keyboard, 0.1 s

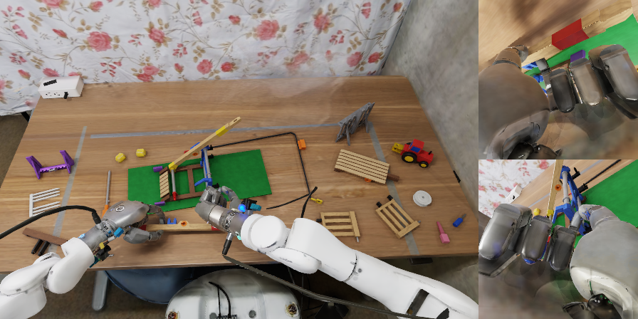R -46 784 434, 3 25 97, 97 -25 3, 0, tips -35 -162 231, -36 -165 233, -19 -147 138, 2 -149 134, 22 -157 126. L -216 852 349, 40 92 2, -7 0 100, 13, tips -68 158 223, -68 180 224, -35 155 127, -17 158 124, 2 165 116. Camera 896, 0 83 56, 100 0 0

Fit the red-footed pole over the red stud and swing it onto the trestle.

L> x13
